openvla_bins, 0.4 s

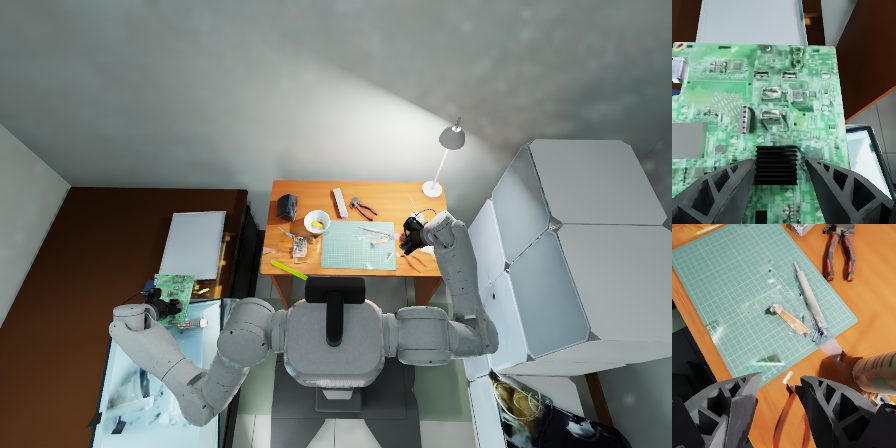R 255 71 1297, -36 19 91, 60 -70 39, 31. L -588 288 1257, 3 0 100, 100 1 -3, 36. Camera 1301, -2 -50 -87

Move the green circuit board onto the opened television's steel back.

128 128 128 128 128 128 102 62 176 110 123 115 107 0
